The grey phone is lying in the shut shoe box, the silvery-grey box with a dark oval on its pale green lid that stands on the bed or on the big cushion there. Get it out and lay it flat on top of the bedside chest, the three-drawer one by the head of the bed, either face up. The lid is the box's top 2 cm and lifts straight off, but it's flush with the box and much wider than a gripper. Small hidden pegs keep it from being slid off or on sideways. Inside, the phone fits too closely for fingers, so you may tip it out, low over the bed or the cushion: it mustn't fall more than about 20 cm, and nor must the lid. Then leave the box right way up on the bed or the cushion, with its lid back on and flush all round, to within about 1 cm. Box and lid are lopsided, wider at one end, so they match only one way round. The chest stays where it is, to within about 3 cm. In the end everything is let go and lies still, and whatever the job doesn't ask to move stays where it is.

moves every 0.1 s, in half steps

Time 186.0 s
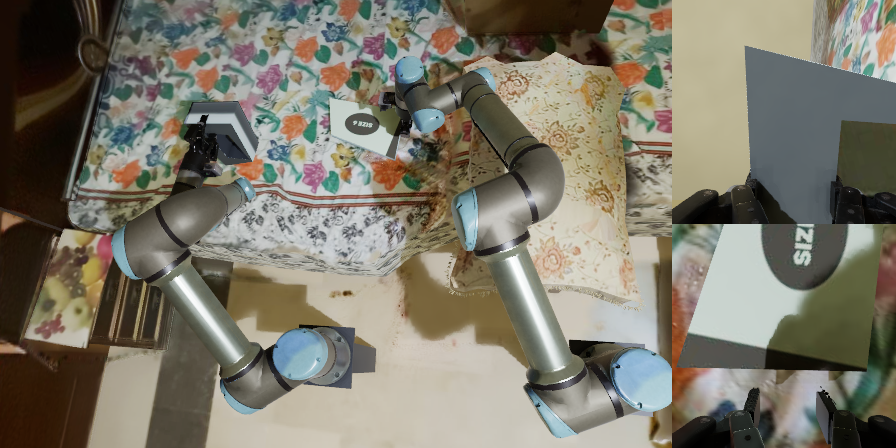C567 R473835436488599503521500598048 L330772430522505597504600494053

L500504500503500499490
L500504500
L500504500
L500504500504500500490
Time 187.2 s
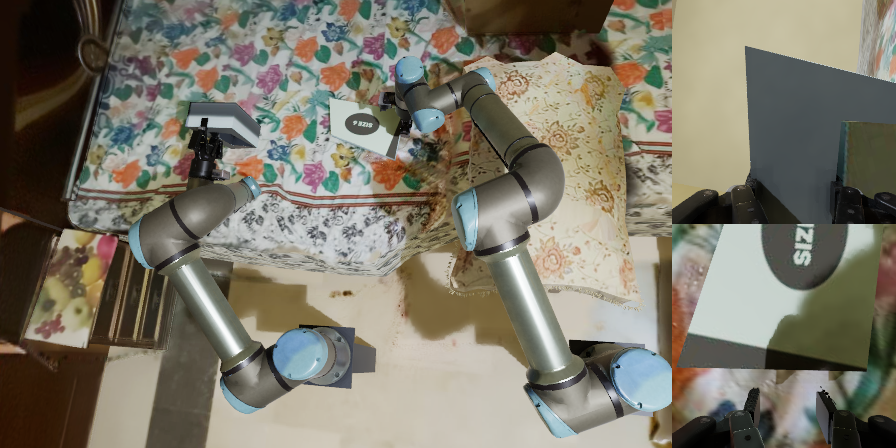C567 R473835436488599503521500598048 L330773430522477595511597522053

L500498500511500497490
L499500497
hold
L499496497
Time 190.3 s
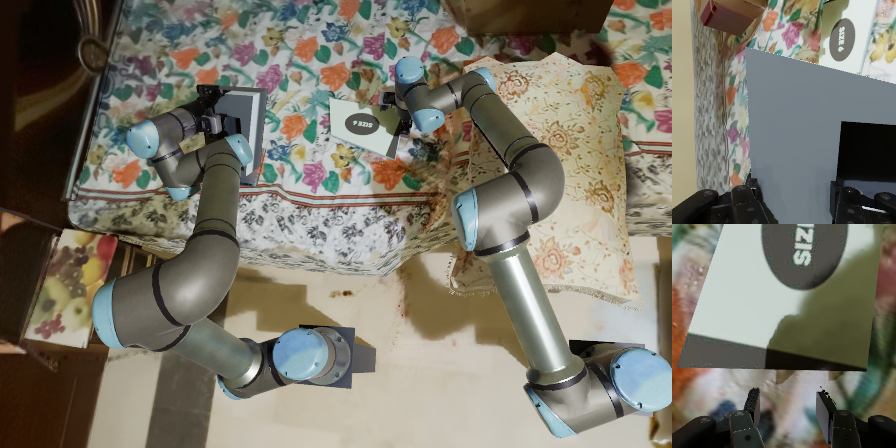C567 R473835436488599503521500598048 L359746426526567569481574435053

hold
L503502502
L503502502
hold
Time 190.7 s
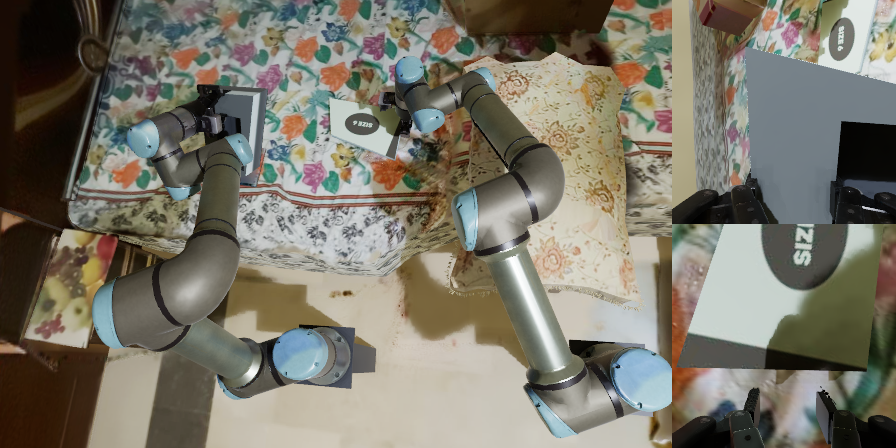C567 R473835436488599503521500598048 L359746426526567569481574435053

hold
hold
L510516503499504502490
L538552510492512509490
L578604516484528521490
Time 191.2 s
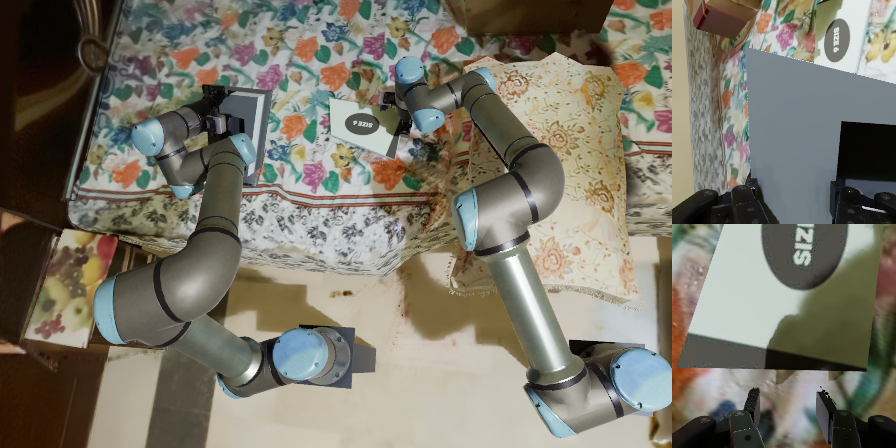C567 R473835436488599503521500598048 L363751427527570566475571435053

L619658512474542534490
L647694500468558541490
L666716478464570548490
L671722456462580552490
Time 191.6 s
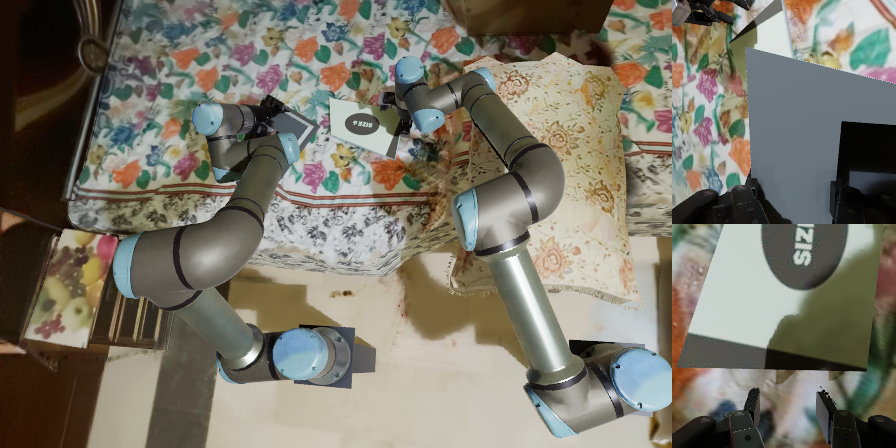C567 R473835436488599503521500598048 L390785426526588540435547439053

L666716433464586553490
L648698416464588551490
L622672408466584545490
L595640411470574538490
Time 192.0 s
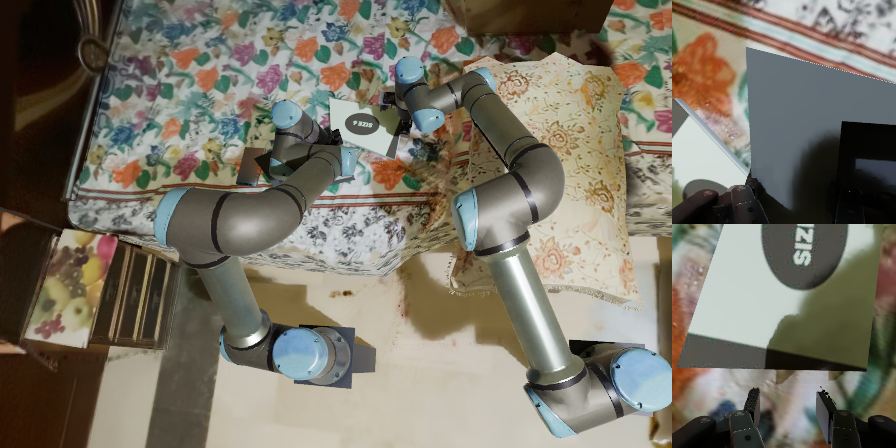C567 R473835436488599503521500598048 L416819412510599509403511478053

L567604425477560528490
L539564451486538517490
L515528477493518508490
L502508492
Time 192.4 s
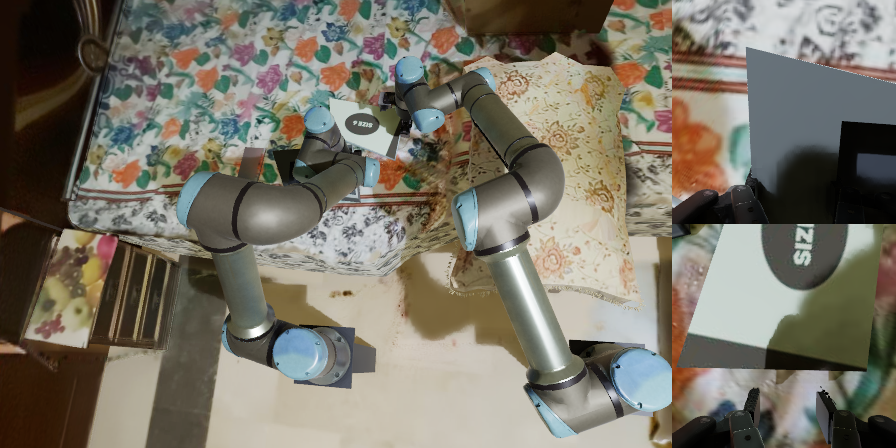C567 R473835436488599503521500598048 L423830404500600500400500500053

hold
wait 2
L499504497
L499508497
L499508497500500500535
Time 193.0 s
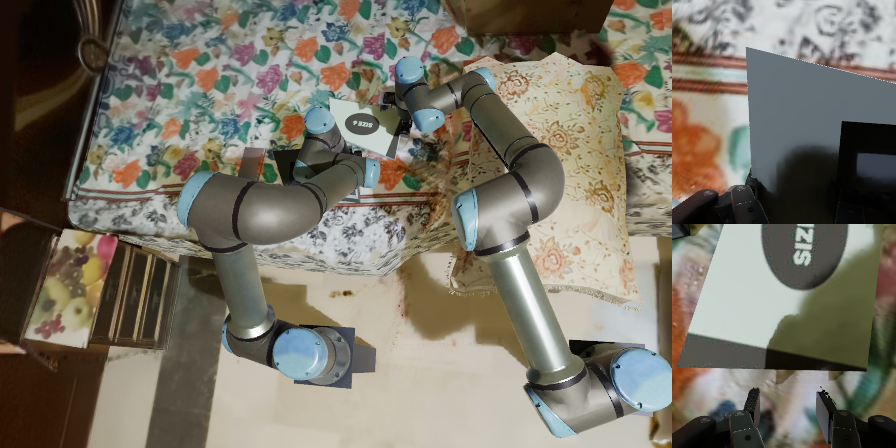C567 R473835436488599503521500598048 L423831404500600500400500500053

L499506497500500500535
L498502499500500500535
L500500500500500500527
L500488500500500500516
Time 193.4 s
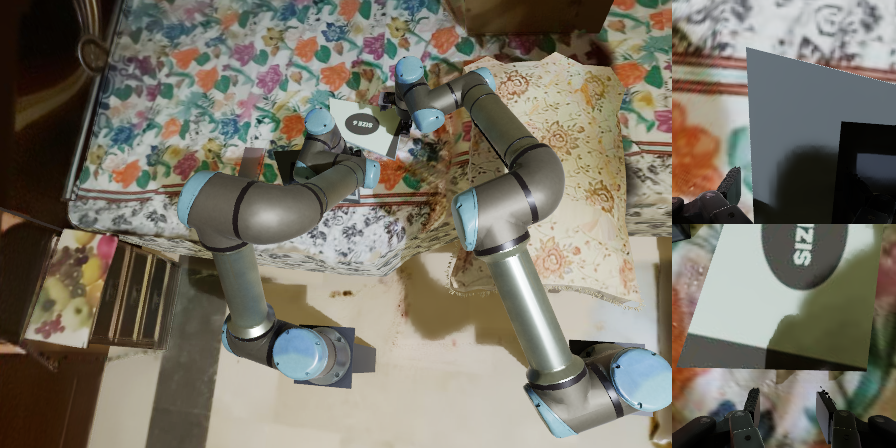C567 R473835436488599503521500598048 L422831404500600500400500500086

L500478500
L500452500
L501434503
L486424541500484500500
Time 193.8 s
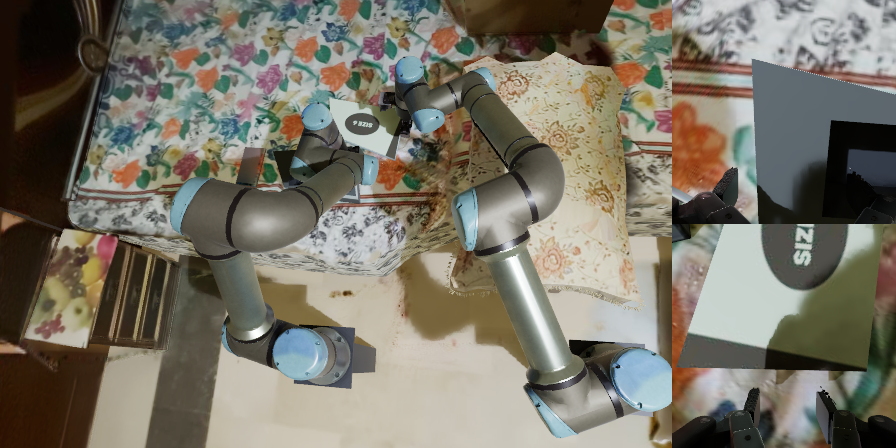C567 R473835436488599503521500598048 L422823404500600499400500499088

L472426578499466497500
L459428606499454497500
L459432601497454496500
L476458564498472499500
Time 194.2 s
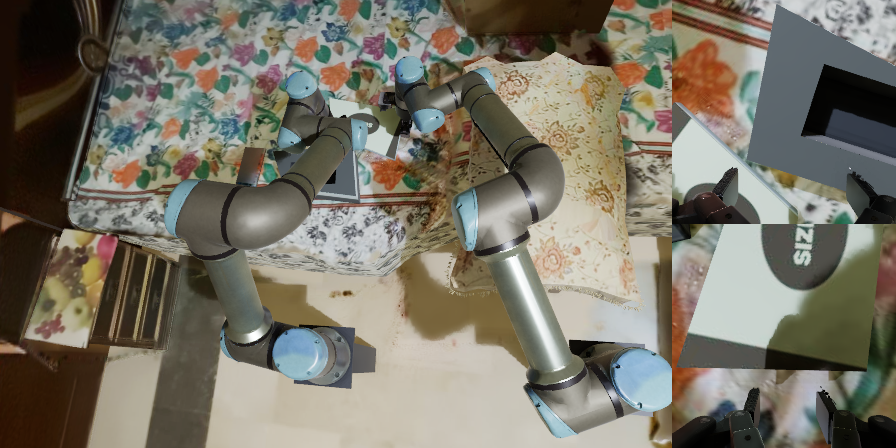C567 R473835436488599503521500598048 L417812419501600499403501477088

L489482528498488499500
hold
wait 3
L500502504500496500500
L497506514500488500500
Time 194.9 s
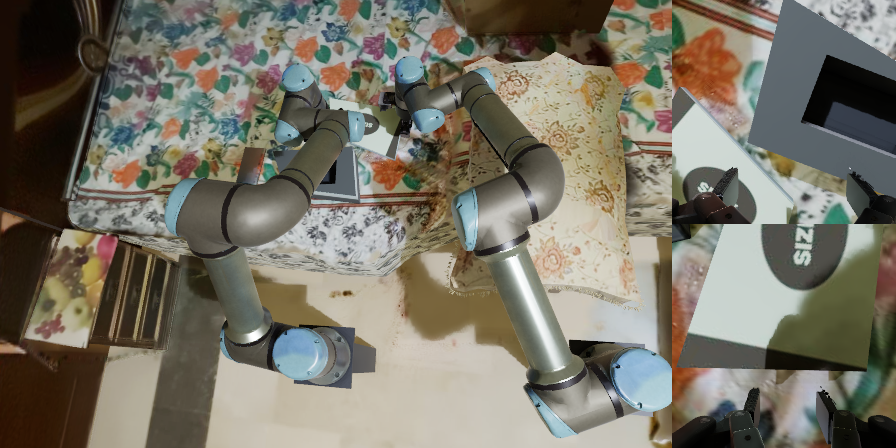C567 R473835436488599503521500598048 L416810423502600498404501471088

L494512527499478497500
L491520541499466497500
L489528553499456497500
L485534563499448497500
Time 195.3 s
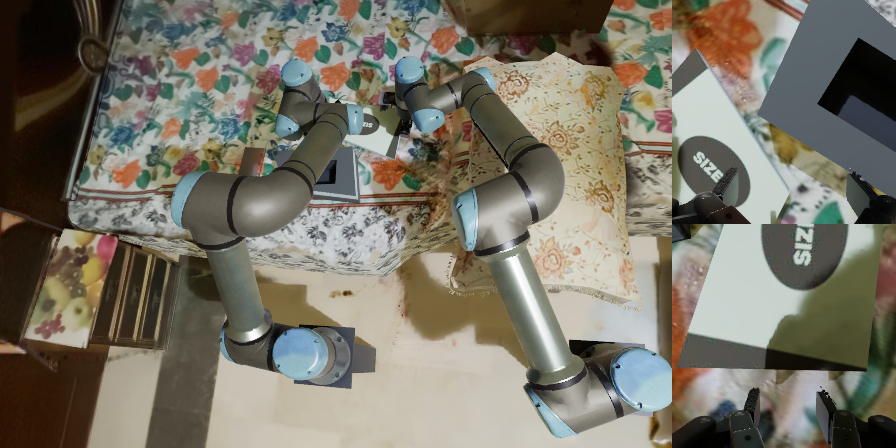C567 R473835436488599503521500598048 L414813430504600499413502451088

L480540569497442496500
L478546572496436495500
L475552573496432495500
L472556571496430495500
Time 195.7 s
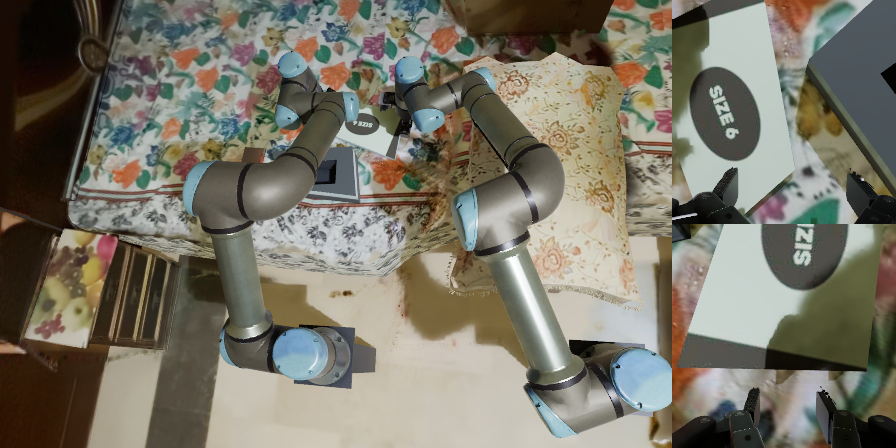C567 R473835436488599503521500598048 L410822443507600499439503421088

L468558569496432495500
L468558565496434495500
L470556559496438495500
L470552550496442495500
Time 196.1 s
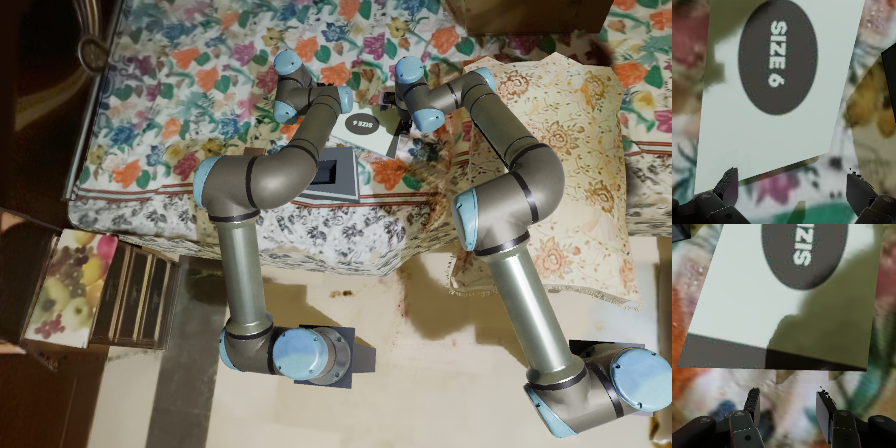C567 R473835436488599503521500598048 L405832455510599500476502403088

L471548543496448495500
L476542535495458497500
L481532526497468498500
L487518516498480499500
